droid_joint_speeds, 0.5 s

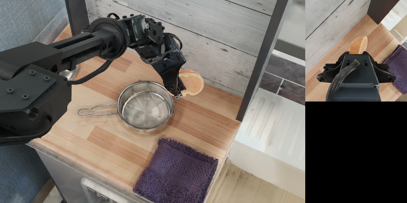R joints 3 19 16 -28 41 67, 379 -25 70, 29 -29 -91, -70 -72 0, 27. Camera 22 -176 612, 47 25 -84, 47 -88 0

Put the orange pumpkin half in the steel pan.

[0.24, -0.14, 0.37, -0.15, -0.08, 0.44, 1.00]
